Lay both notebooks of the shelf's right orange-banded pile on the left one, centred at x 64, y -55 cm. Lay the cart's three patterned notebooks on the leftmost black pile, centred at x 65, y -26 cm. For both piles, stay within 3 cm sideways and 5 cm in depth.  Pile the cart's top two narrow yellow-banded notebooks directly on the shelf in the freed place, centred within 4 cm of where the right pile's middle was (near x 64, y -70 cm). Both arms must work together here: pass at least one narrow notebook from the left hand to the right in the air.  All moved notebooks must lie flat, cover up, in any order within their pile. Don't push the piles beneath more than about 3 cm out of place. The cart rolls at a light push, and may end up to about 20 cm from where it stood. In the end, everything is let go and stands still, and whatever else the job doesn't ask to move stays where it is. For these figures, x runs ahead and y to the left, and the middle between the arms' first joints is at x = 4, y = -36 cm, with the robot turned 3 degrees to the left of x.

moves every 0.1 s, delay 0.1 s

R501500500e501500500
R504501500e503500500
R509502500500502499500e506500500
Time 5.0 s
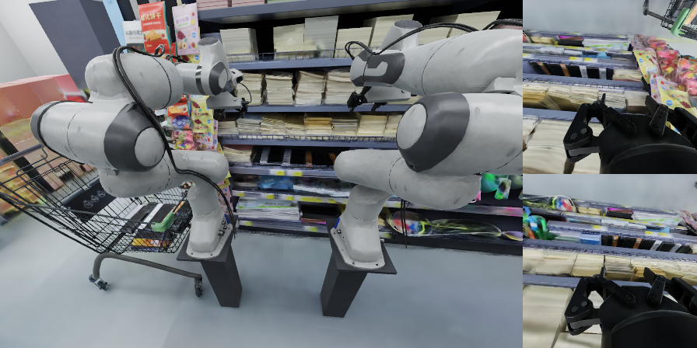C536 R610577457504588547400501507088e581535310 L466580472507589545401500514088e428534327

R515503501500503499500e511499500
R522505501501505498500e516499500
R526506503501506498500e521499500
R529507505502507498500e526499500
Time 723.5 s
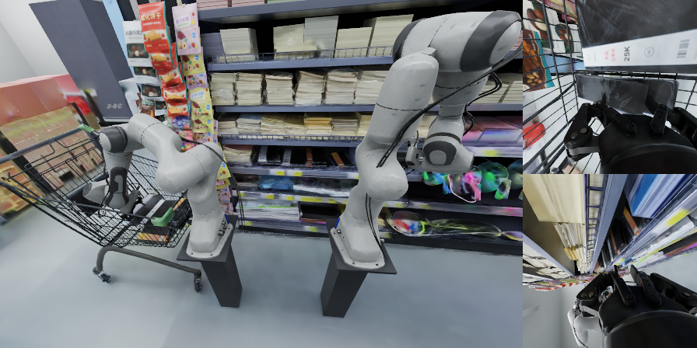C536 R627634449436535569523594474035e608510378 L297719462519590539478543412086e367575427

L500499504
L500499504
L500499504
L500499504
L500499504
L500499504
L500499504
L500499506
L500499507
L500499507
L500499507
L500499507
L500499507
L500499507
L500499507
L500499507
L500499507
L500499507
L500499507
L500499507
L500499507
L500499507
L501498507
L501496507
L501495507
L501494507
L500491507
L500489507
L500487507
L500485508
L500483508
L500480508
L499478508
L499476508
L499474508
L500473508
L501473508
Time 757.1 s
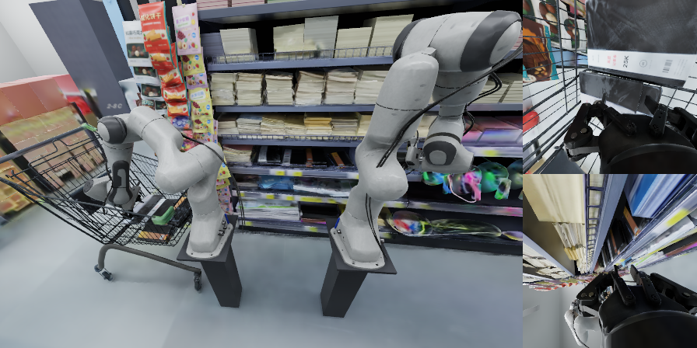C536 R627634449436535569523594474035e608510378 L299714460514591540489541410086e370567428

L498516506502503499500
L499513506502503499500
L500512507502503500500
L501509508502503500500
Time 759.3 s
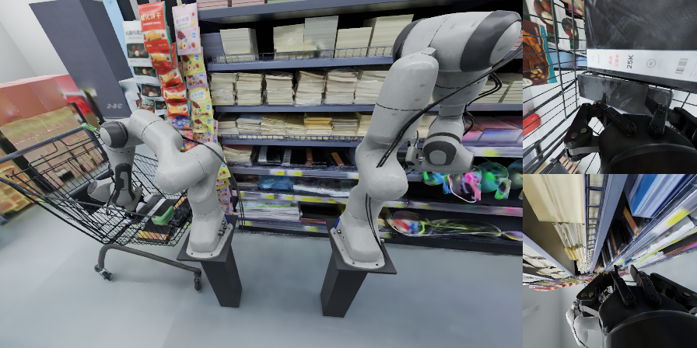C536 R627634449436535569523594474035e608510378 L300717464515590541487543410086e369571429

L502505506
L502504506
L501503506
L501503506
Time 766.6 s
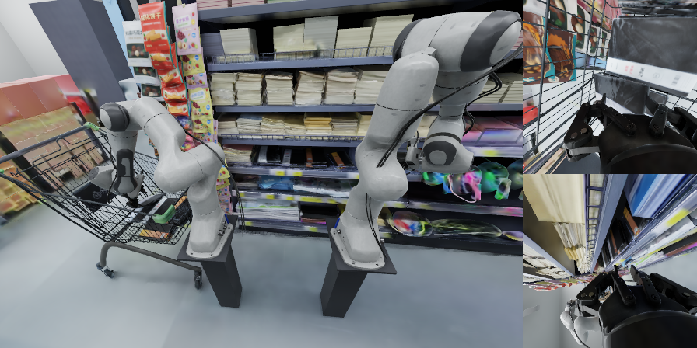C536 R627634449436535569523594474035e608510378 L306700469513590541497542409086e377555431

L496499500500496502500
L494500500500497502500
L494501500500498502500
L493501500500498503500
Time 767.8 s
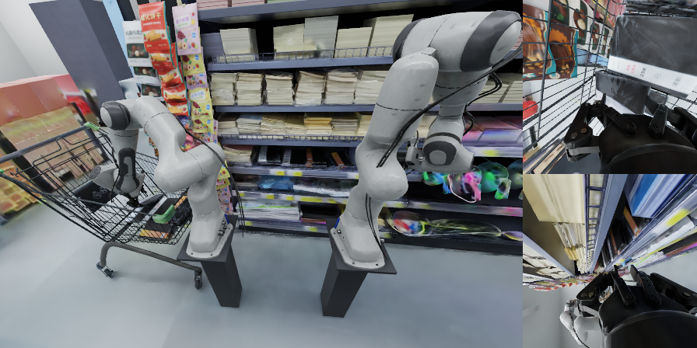C536 R627634449436535569523594474035e608510378 L306700470509591541500541409086e378554431

L498501499
hold
hold
hold
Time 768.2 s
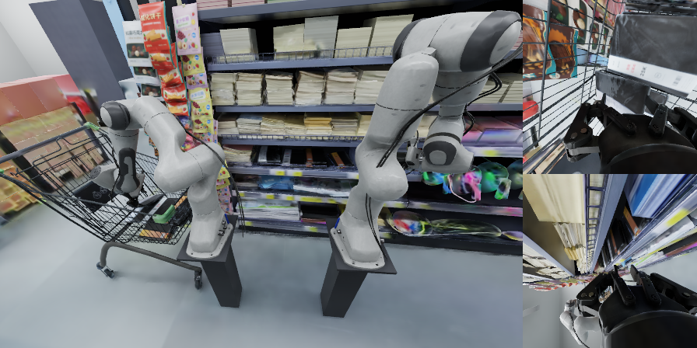C536 R627634449436535569523594474035e608510378 L305700470509591541499542409086e378554431

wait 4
L500502501
L501502502
L502503502500499500500
L503505502
L504505502500498499500
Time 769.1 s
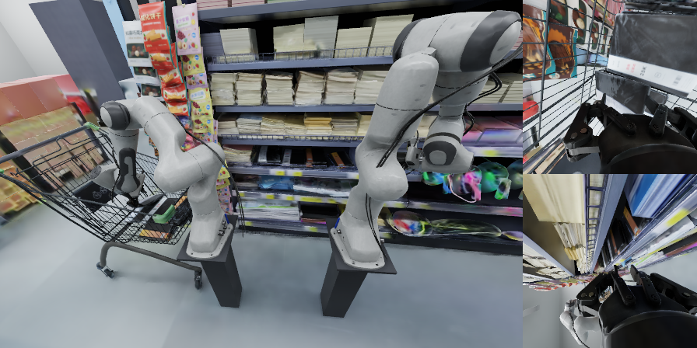C536 R627634449436535569523594474035e608510378 L305700469508591541499541409086e378554431

L504506502
L504508501
L504509501
L504511500
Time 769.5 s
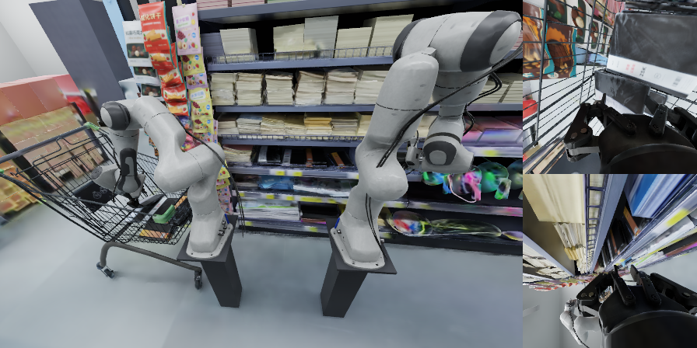C536 R627634449436535569523594474035e608510378 L306701469508591541500541409086e378555431

L504511500
L503511500
L502511500
L501511501
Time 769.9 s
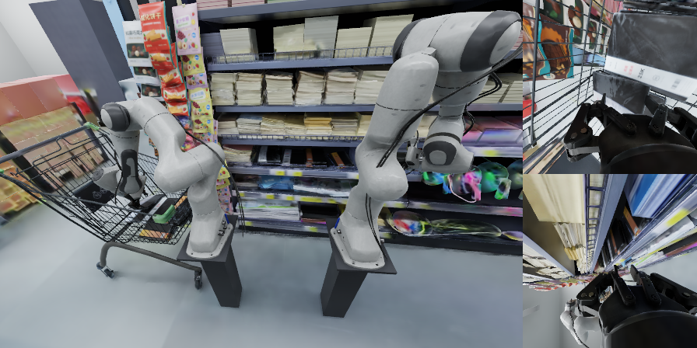C536 R627634449436535569523594474035e608510378 L307703468508591541501541409086e377556431

L500511501
L497511496
L494512490
L493512487
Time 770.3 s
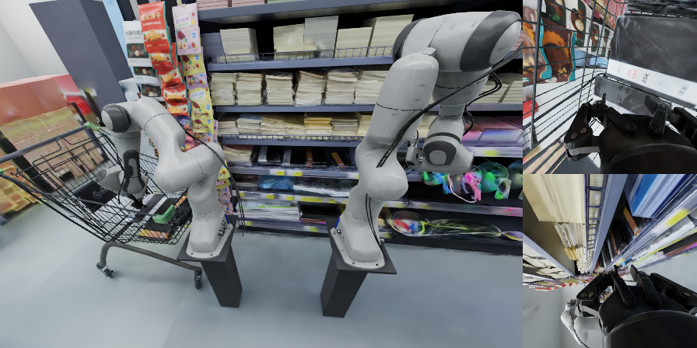C536 R627634449436535569523594474035e608510378 L309705471509590543501543410086e377557432

L493513487
L493513488
L492513489
L492513489
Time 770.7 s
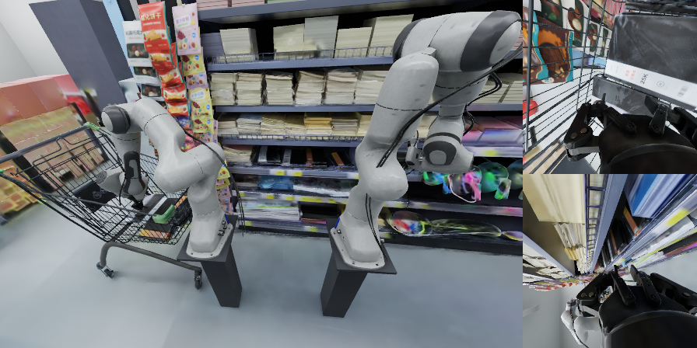C536 R627634449436535569523594474035e608510378 L309707471510590543501543410086e376558432

L492513488
L492513488
L492513488
L492513488
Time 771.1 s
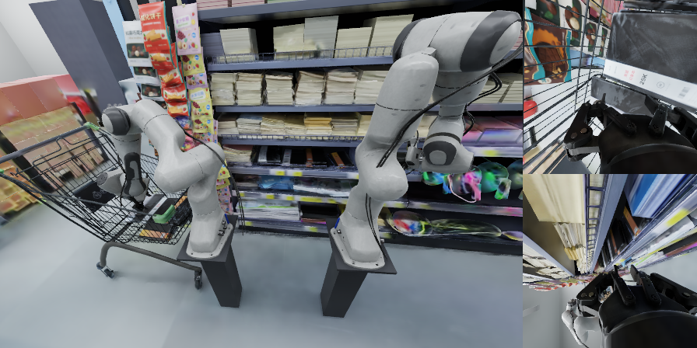C536 R627634449436535569523594474035e608510378 L309709470510590543501543410086e376559432

L492513488
L492511489
L492509489
L492507489
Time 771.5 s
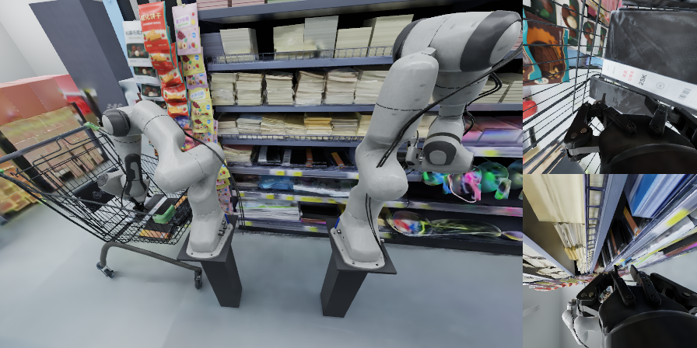C536 R627634449436535569523594474035e608510378 L309710470510590543501543410086e375561432

L492506489
L492506489
L493506490
L495505493
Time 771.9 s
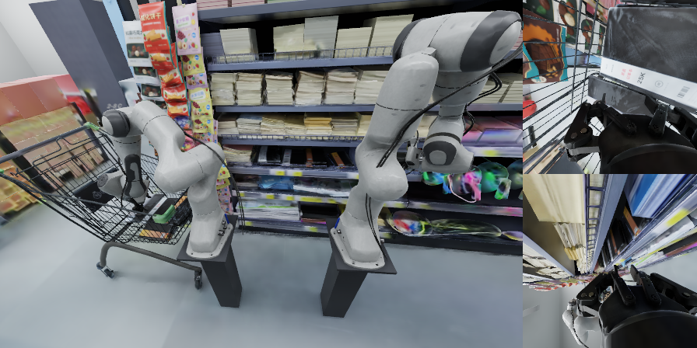C536 R627634449436535569523594474035e608510378 L308711468509590542501542409086e375561432

L498503496
L499501498
hold
hold
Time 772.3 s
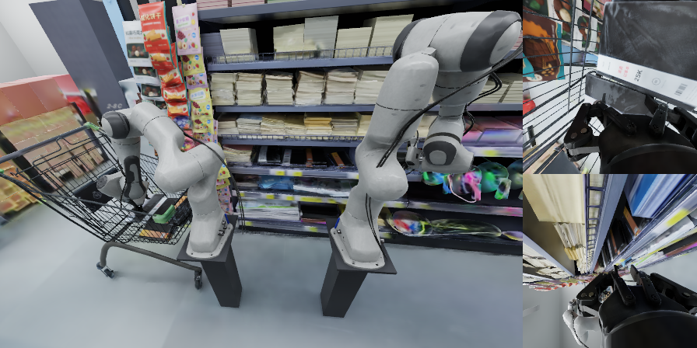C536 R627634449436535569523594474035e608510378 L307712468508590542501542409086e374562431

L501499499
L502499499
L502499499
L502499499
L502499499
L502499500
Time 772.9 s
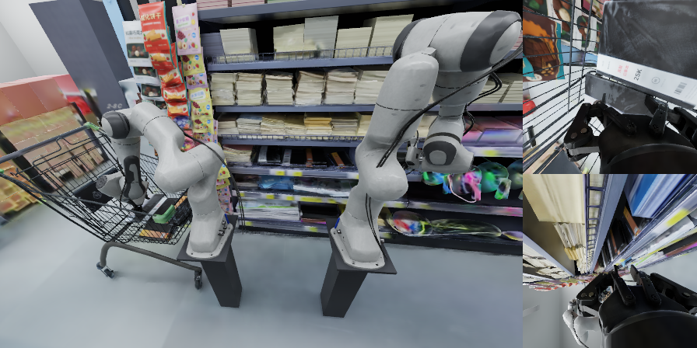C536 R627634449436535569523594474035e608510378 L307712467508591542500542409086e374562431

L502499500
L502499500
L502499500
L502499499
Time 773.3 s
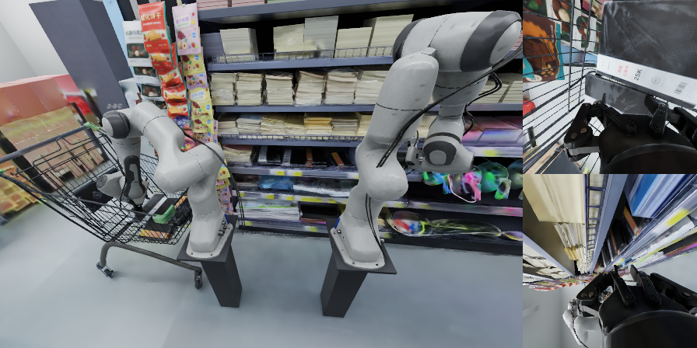C536 R627634449436535569523594474035e608510378 L307712467508591541500541409086e374562432

L502499499
L494501495497500499500
L487502492495500499500
L481505491494500499500
L478508493494501499500
L480513495494501498500
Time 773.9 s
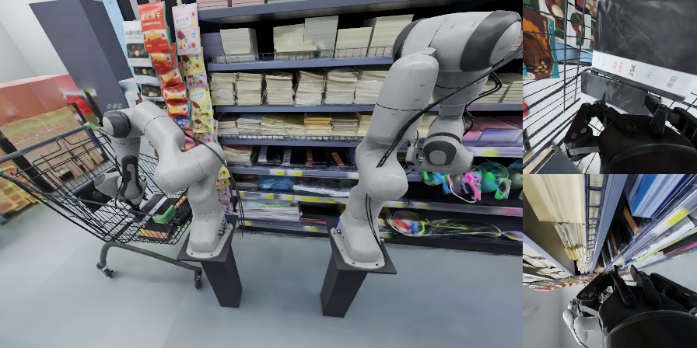C536 R627634449436535569523594474035e608510378 L303712464508593535499536407086e374564432

L483518497495502498500
L487520500497501498500
L490521502
L493518504
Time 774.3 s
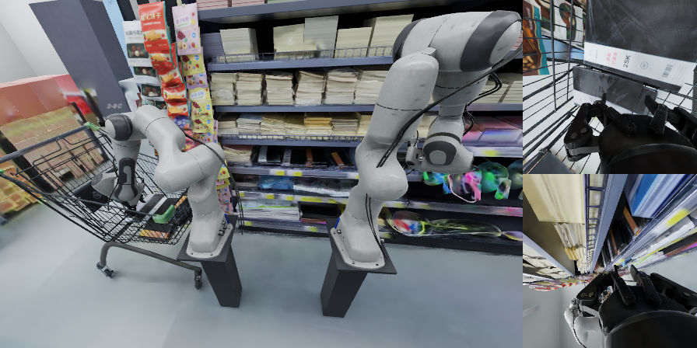C536 R627634449436535569523594474035e608510378 L300715462509595531498531405086e374568434

L495516505
L496512506
L496510507
L497507508
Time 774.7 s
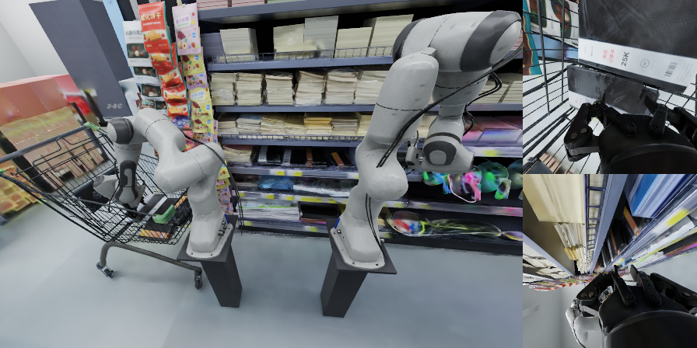C536 R627634449436535569523594474035e608510378 L299719462510595530497530405086e373571434

L498506510
L499504511
L499504512
L499504512
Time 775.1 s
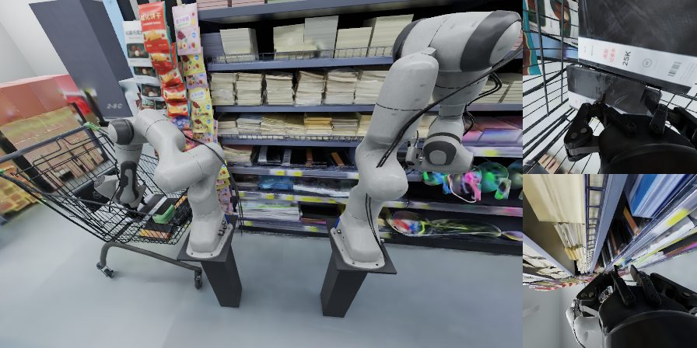C536 R627634449436535569523594474035e608510378 L300719463510595530497530405086e373572435

L499504512
L499504511
L499504511
L499503511
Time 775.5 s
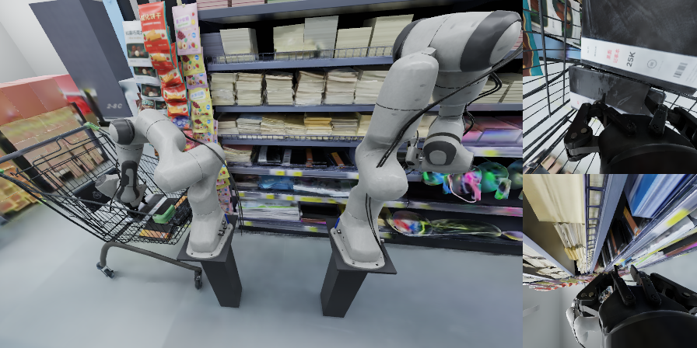C536 R627634449436535569523594474035e608510378 L300719465510595530497530405086e373572435

L499503511
L499503511
L499504512
L499504511
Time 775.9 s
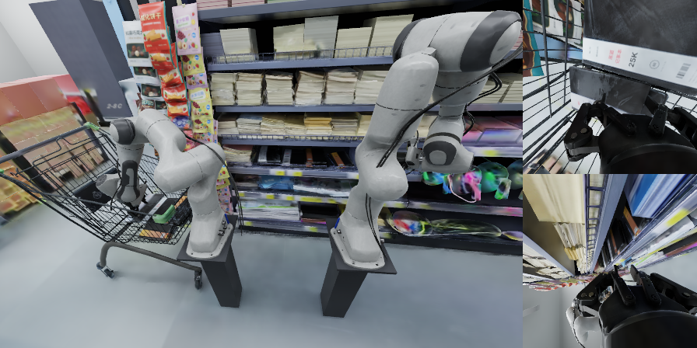C536 R627634449436535569523594474035e608510378 L300719466510595530497530405086e374572436

L499504510
L499504509
L499504509
L499504508
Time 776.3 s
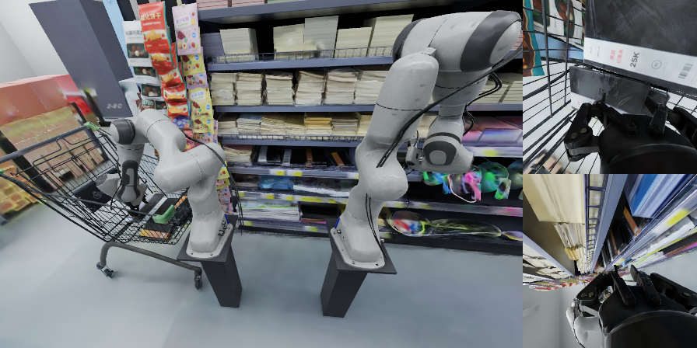C536 R627634449436535569523594474035e608510378 L300719466510595530498530405086e374573436

L500503507
L500502505
L500501503
L500500503
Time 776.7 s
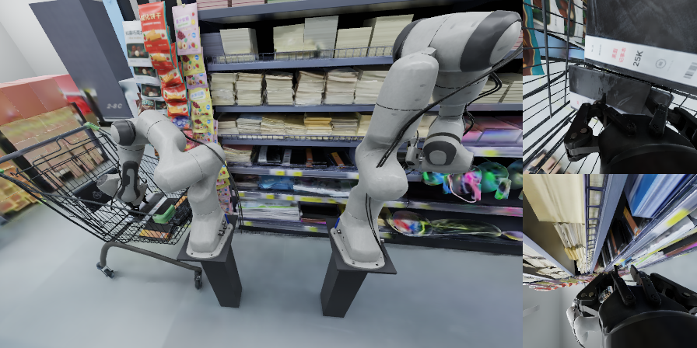C536 R627634449436535569523594474035e608510378 L300720467510595530498530405086e374574436

L500500503
L500500503
L500500503
L500500503
L500500503
L500500503
L501500503
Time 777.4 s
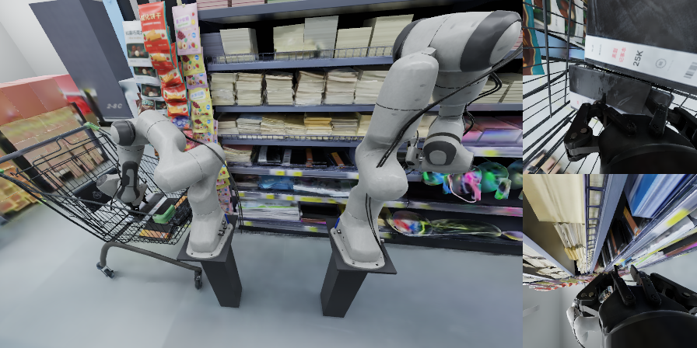C536 R627634449436535569523594474035e608510378 L300720467511595530498531405086e373574436

L501500503
L501500504
L501500505
L501500505
L501500505
L501500505
L501500505
L501500505
L501500505
L501500505
L501500505
L501500505
L501500505
L501500505
L501500505
L501500505
L501497506
L501495506
L501491506
L501488507
L501485507
L501482507
L501478508
L502475508
L503473509
L504472509
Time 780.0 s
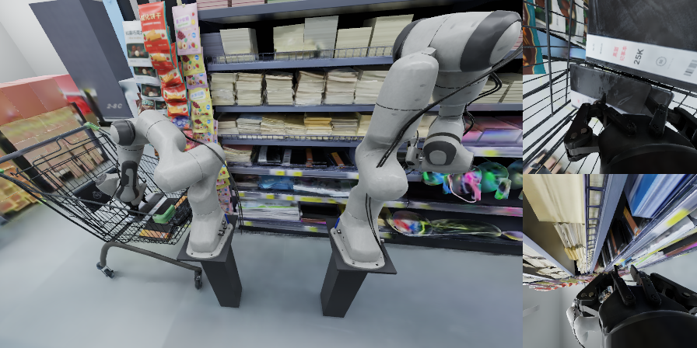C536 R627634449436535569523594474035e608510378 L298719468510595530498531405086e374573436

L507472508
L509472508
L513473507
L516473506
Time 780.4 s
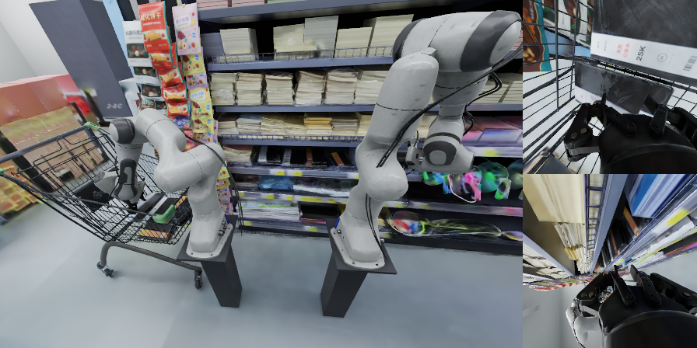C536 R627634449436535569523594474035e608510378 L297715469509595531498532405086e374571435

L519473506
L522473505
L523473505
L524473505
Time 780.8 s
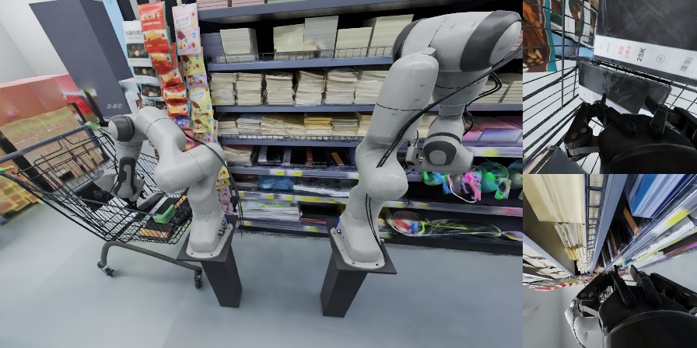C536 R627634449436535569523594474035e608510378 L298711470509594531498532405086e375568436

L524474506
L524474506
L524475506
L523475506
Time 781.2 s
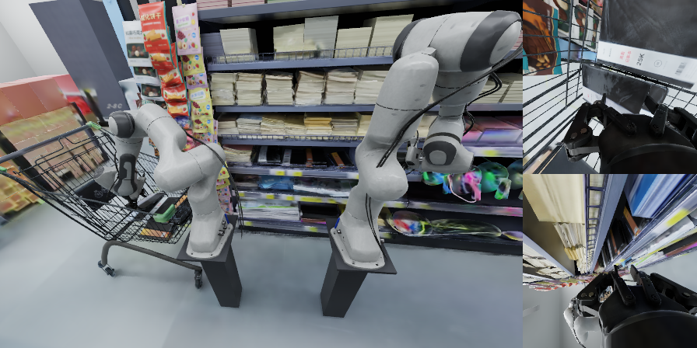C536 R627634449436535569523594474035e608510378 L300709471510594532498532405086e376565436

L522480504
L520486503
L519492501
L517496499
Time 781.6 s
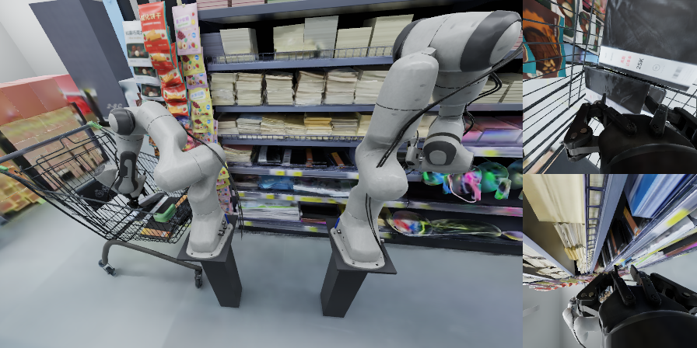C536 R627634449436535569523594474035e608510378 L303707471511594531498532405086e378563436

L515498499
L513500499
L511502499
L509505499
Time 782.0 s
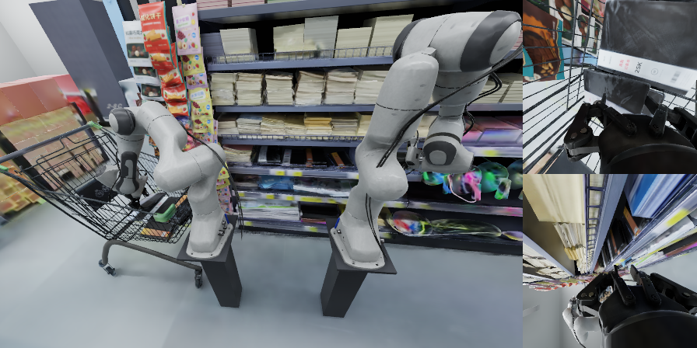C536 R627634449436535569523594474035e608510378 L304708471512594531498531405086e378563436

L508506499
L506506499
L504505499
L504506499
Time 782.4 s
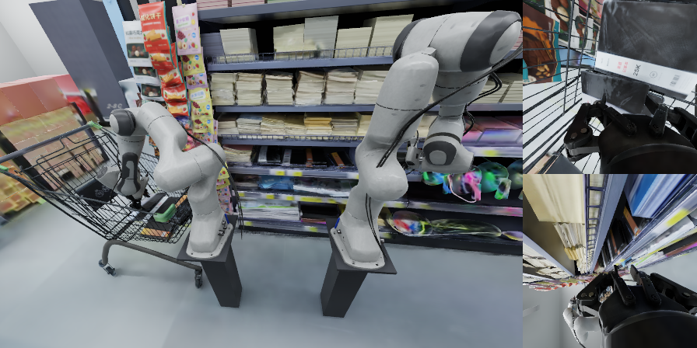C536 R627634449436535569523594474035e608510378 L306710470512594530498531405086e378564437

L504508499
L505511499
L505513498
L505513498
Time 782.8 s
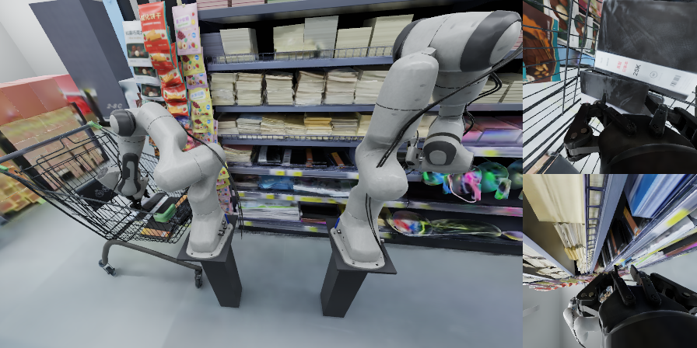C536 R627634449436535569523594474035e608510378 L306711470512595530499531405086e377564437

L505511499
L504508499
L503506500
L502504500
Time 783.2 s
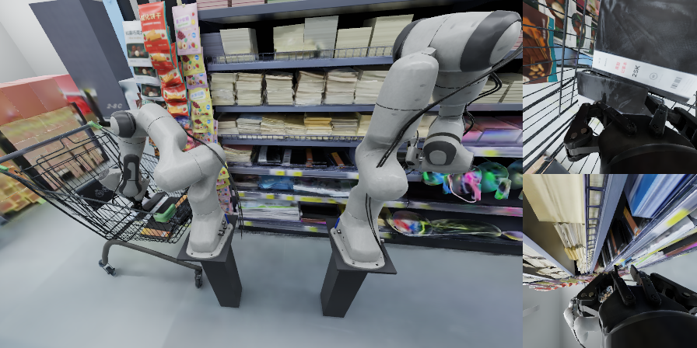C536 R627634449436535569523594474035e608510378 L306713469512594530499531405086e377566437

L502503500
L502502500
L502502500
L503501500
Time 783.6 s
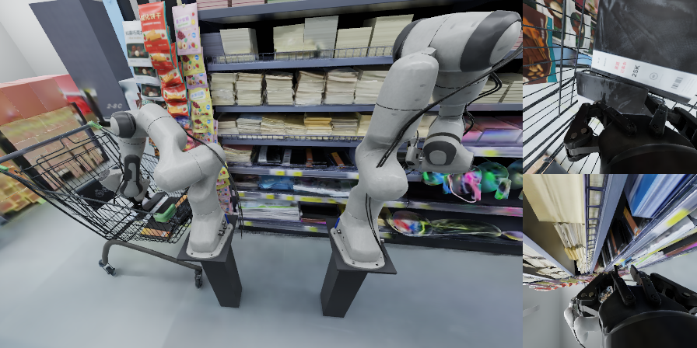C536 R627634449436535569523594474035e608510378 L306714469511594531499531405086e377566437

L503500500
L503500500
L503499500
L503499500
L503499500
L503499500
L503499500
L503501500
L504502501501501500500
L504503501
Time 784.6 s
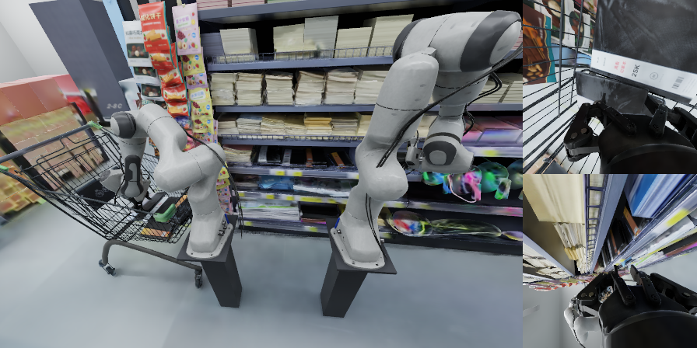C536 R627634449436535569523594474035e608510378 L306714469511594531498532405086e377566437

L504505501503501500500
L505505502504501500500
L505506502504502500500
L503504502504502500500
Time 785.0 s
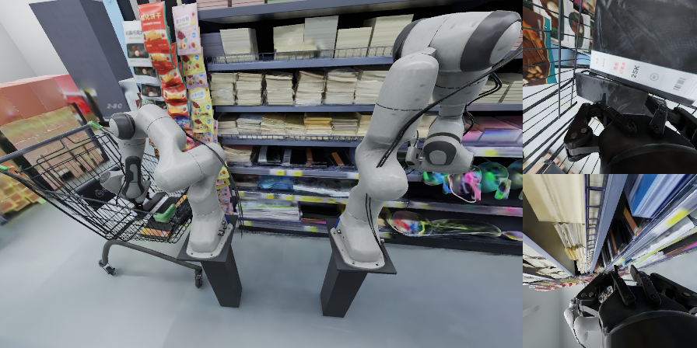C536 R627634449436535569523594474035e608510378 L307716470511593534497534406086e376567436

L500501502504502501500
L498498501505502501500
L497497502505502501500
L497496502505502501500
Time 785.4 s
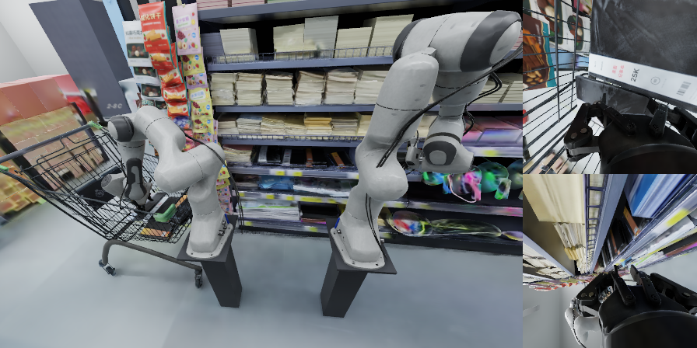C536 R627634449436535569523594474035e608510378 L308718470512592537496538407086e374568435

L496496503505502500500
L496496503505502500500
L497496503506502500500
L498497503505502500500
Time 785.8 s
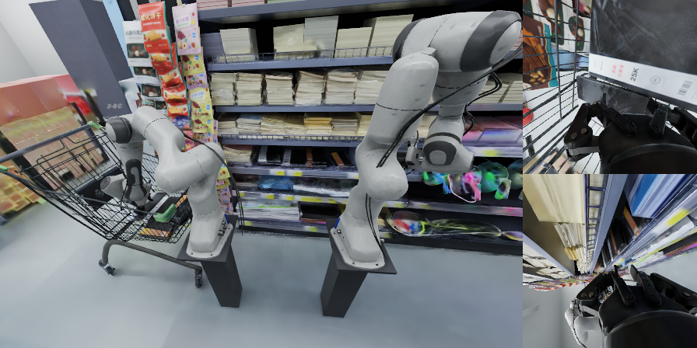C536 R627634449436535569523594474035e608510378 L308718470512591540495541409086e373568433

L498497503504502500500
L499498503503502500500
L499498503
L499498503
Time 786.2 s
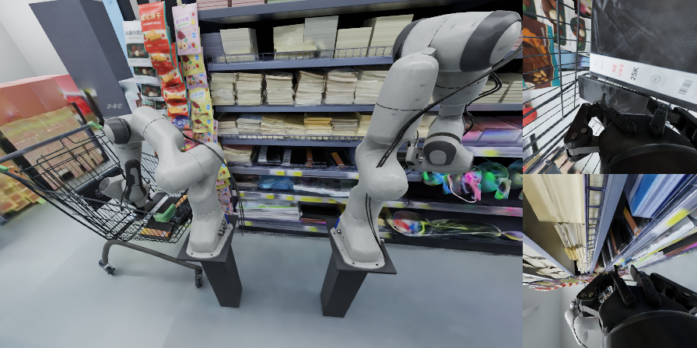C536 R627634449436535569523594474035e608510378 L308718470512590541495542409086e372568432

L499498503
L499498503
L499498503
L499498503
L499498503
L499498503
L499498503
L499498503
L499497504502503500500
L500497506503505500500
L499495506503505500500
L499493507503504500500
L499491507503503499500
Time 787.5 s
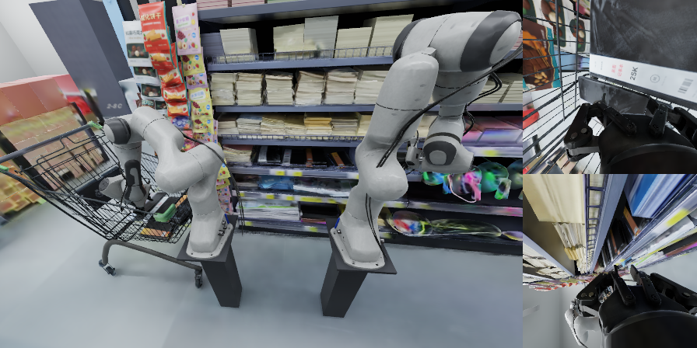C536 R627634449436535569523594474035e608510378 L308718470512590542492543410086e372568432

L499489508503503499500
L499484508504502499500
L499480509505502499500
L498476510505502499500
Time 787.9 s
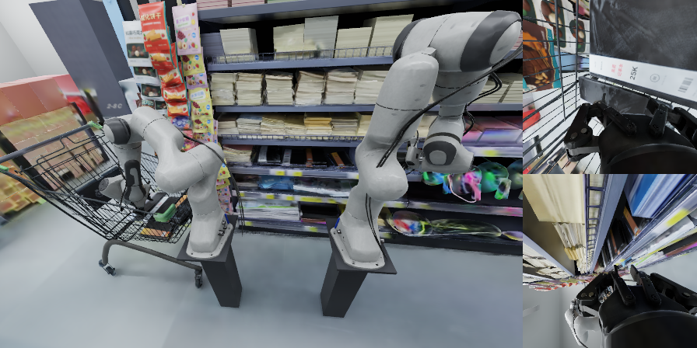C536 R627634449436535569523594474035e608510378 L307718470512590542491543410086e372568432

L499473511506502498500
L500470512506501498500
L501468512506501498500
L502468512506501498500
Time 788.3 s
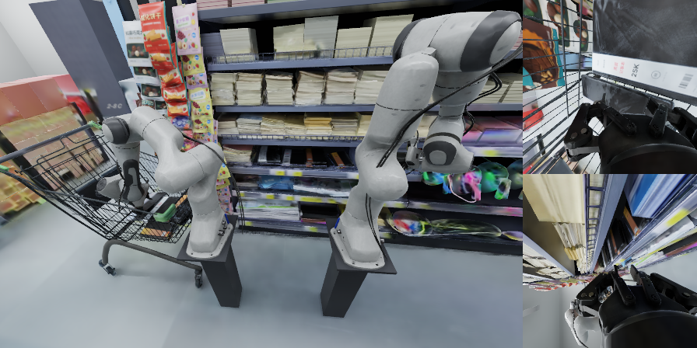C536 R627634449436535569523594474035e608510378 L306714471512589545492546412086e372567431

L504468512506501498500
L506468512506502498500
L507468512506502498500
L509469512506501497500
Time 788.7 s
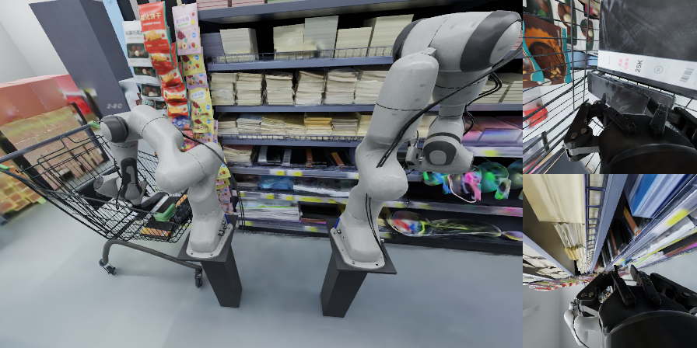C536 R627634449436535569523594474035e608510378 L304711473512587547491548413086e372565430

L511469511506501497500
L511469511506501497500
L511469511506501497500
L512470511506501497500
